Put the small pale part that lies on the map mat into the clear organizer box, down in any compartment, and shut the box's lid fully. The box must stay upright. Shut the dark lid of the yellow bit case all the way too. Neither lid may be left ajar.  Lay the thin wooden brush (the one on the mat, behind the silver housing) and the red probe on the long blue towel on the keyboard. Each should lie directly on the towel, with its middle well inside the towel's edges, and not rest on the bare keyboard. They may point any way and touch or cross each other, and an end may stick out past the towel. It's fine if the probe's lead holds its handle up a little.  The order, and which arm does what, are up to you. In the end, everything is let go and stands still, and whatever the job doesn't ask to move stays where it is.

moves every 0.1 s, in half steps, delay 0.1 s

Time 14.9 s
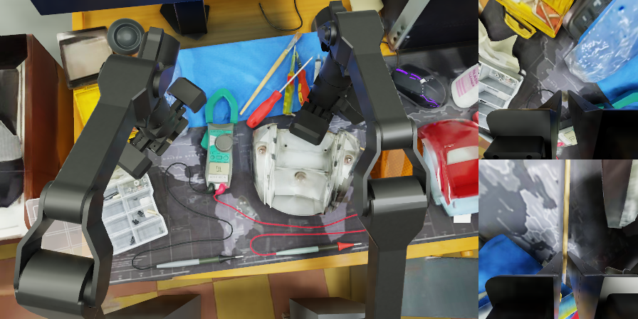C574 R537686323487597480457476413004 L468675308501600499561500580005

R502480504508476500500
R502474506510480500500
R502472504508486500500
R502474504506488500500
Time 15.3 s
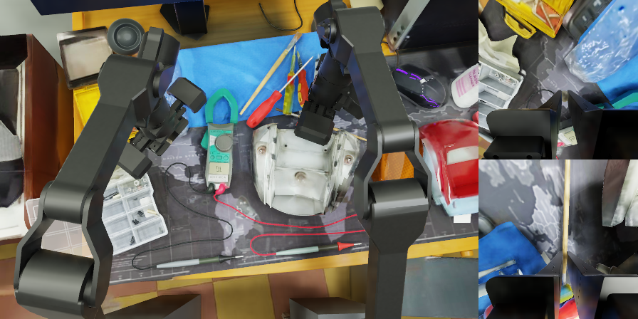C574 R537682324489598483470480407004 L468675308501600499561500580005

R502474506508490500500
R502472504508492498500
R502474502506494498500
R502472502508494500500
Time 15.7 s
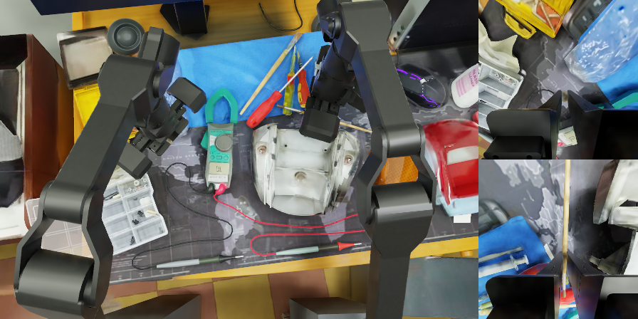C574 R538676325490599487476485404004 L468675308501600499561500580005

R502472502508494500500
R502472502508494500500
R502472502508494500500
R502472502510494500500
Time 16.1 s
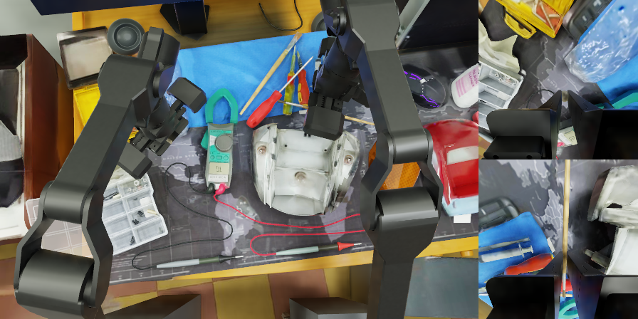C574 R538670325490599492480490403004 L468675308501600499561500580005

R500474502508494498500
R500474502508494498500
R502472502508496500500
R500472502508494500500
